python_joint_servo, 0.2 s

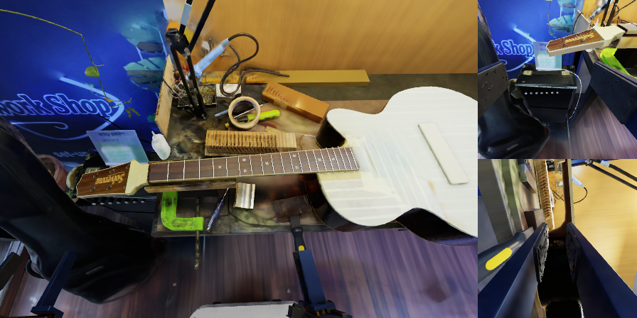R joints -94 85 16 -90 -94 68 12, 377 -81 65, 99 12 -1, 2 -10 99, 18. L joints -43 -90 108 -145 32 34 -20, 385 396 110, 92 1 -38, 1 -100 0, 86. Camera 365 56 535, 45 -3 -89, -3 -100 2
right.servo_j([-1.634, 1.481, 0.273, -1.571, -1.644, 1.184, 0.214])
right.gripper.move(0.018)
left.servo_j([-0.756, -1.567, 1.892, -2.529, 0.565, 0.591, -0.349])
left.gripper.move(0.086)

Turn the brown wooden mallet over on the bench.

right.servo_j([-1.637, 1.467, 0.257, -1.551, -1.668, 1.196, 0.468])
right.gripper.move(0.050)
